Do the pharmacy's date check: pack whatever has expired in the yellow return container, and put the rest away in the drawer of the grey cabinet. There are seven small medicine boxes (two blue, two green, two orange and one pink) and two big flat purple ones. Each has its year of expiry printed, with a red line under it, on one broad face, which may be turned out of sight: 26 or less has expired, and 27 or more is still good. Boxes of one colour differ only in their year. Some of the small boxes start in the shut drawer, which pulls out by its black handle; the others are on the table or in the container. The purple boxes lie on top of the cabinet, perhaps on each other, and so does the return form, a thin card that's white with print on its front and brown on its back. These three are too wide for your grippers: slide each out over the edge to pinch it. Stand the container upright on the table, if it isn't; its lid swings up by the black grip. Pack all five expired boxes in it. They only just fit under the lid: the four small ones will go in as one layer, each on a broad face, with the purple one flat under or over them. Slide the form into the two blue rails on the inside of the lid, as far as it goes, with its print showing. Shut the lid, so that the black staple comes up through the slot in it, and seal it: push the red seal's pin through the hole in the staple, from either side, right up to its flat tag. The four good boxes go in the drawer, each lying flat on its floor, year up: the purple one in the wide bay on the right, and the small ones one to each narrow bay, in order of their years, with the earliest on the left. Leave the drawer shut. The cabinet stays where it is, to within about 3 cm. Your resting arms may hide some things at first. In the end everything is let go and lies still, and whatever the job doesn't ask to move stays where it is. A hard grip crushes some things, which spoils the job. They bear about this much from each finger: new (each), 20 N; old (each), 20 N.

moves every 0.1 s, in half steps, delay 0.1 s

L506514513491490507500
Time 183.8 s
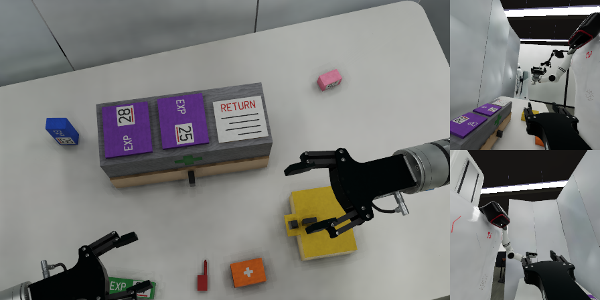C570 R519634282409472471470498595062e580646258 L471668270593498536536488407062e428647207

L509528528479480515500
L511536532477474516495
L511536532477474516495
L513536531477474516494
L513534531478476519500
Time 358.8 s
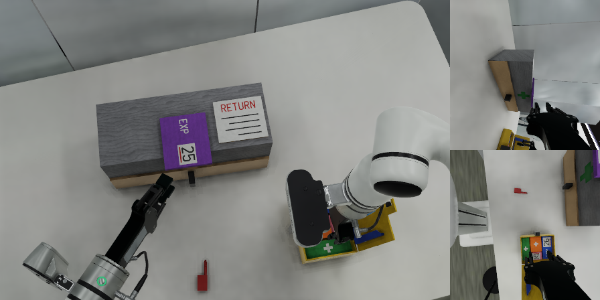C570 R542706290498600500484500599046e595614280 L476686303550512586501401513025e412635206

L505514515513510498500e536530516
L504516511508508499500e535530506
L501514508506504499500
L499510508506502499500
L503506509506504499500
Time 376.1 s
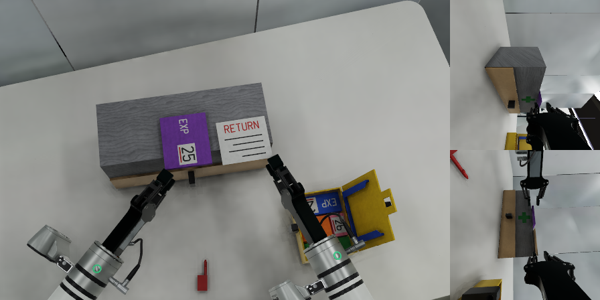C570 R517692313454500589500400500025e590653231 L476693307559500581500400500026e428646216

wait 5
R497502504
R495502507
R492502509
R490500508502500500500
R492500509
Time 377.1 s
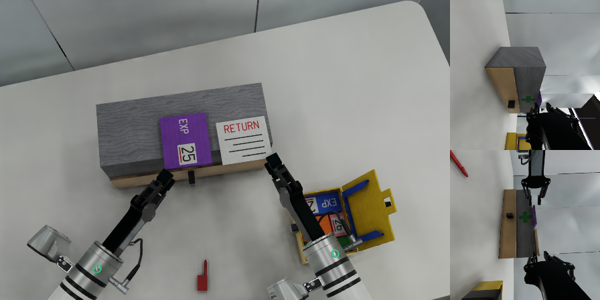C570 R516693314455501589499400500025e589654232 L476693307559500581500400500026e428646216

R492498509
R495498507
R495498507
R495498507
R494498509
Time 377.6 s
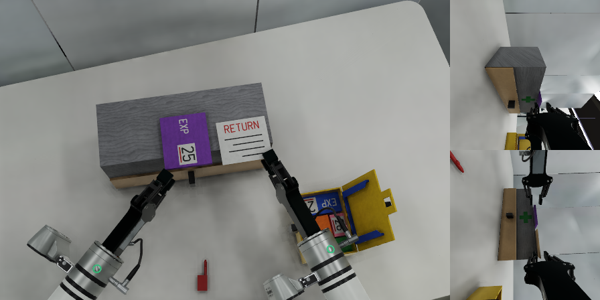C570 R515693316455500589500400500025e587654233 L476693307559500581500400500026e428646216

R494500509
R497500508e492502497
R495498507
R495502505
R495500505
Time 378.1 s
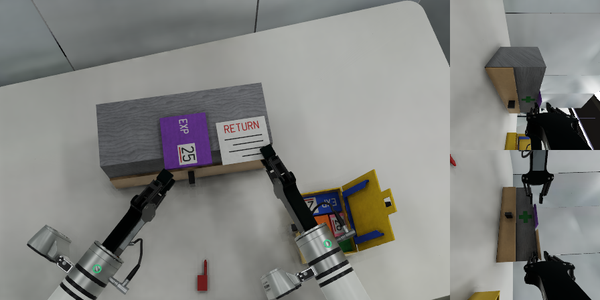C570 R514693318455500589500400500025e586654233 L476693307559500581500400500026e428646216

R497498504500500500494
R498498502500500500494
R500500500500500500488
R500500500500500500489
R500500500500500500491
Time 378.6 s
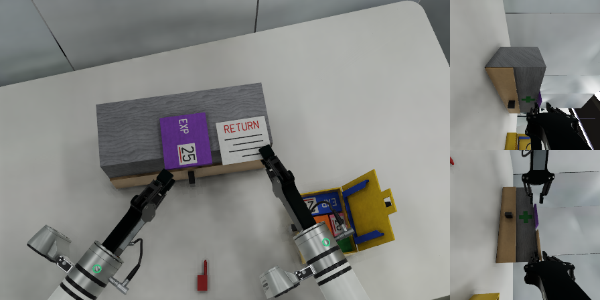C570 R514693318455500589500400500014e586654233 L476693307559500581500400500026e428646216

R500500500500500500494
R500500500500500500495
hold
hold
hold
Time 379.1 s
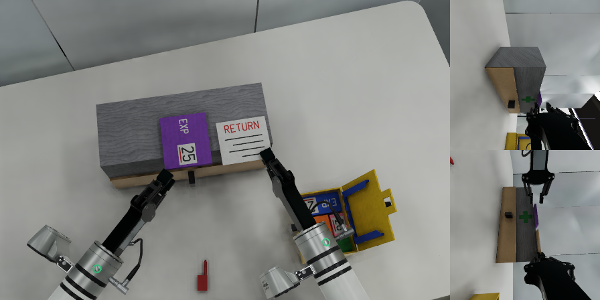C570 R514693318455500589500400500002e586654233 L476693307559500581500400500026e428646216

hold
R500500500500500500504
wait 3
R500488500
R502476498
R509474497498498498500
R511488498
R510488500497496495500
R508480499495492493500
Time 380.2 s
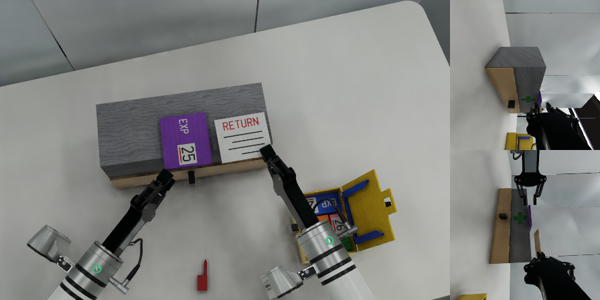C570 R513687317452502588499400501003e593652232 L476693307559500581500400500026e428646216

R512476500493490491500
R512488500495494491500
R510488500493492491500
R507482497490488488500
R512476500492486486500
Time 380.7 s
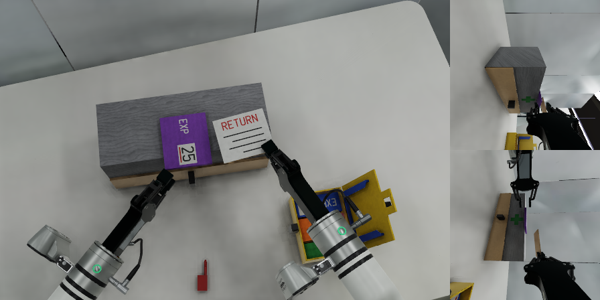C570 R514680317445510583491401506003e604647233 L476693307559500581500400500026e428646216

R511488498492490488500e542470515
R513488498492488488500e543466520
R511480498490482486500
R516476501491484484500
R517482495487482481500
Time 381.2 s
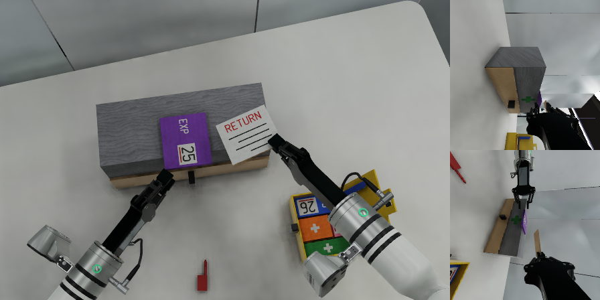C570 R516676317438522575479403511003e614638237 L476693307559500581500400500026e428646216

R521486494487478480500
R522488500493484484500
R525494498493484484500
R524498490489482484500
R527496497491484482500
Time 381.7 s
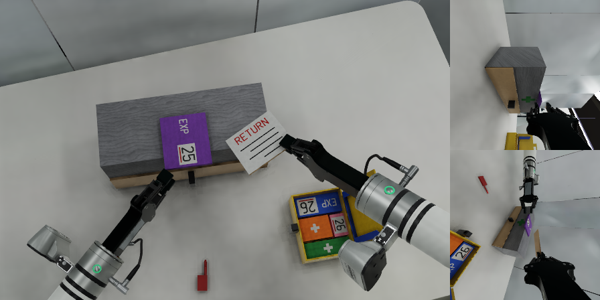C570 R520673314431539561464408517003e624619250 L476693307559500581500400500026e428646216

R527498495493484484500
R530498493493482484500
R532502493491482482500
R529500495491482482500
R530500493491482484500
